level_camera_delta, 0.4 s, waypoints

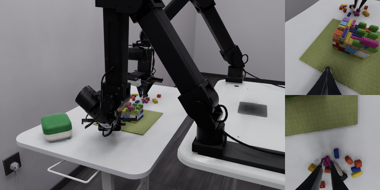R 0 370 1030, -7 99 -8, -84 -1 55, 16. L -104 393 796, 0 57 82, 100 -1 1, 0. Camera 409, 0 34 94, 100 0 0

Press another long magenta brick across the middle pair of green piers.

R501501494500455499499
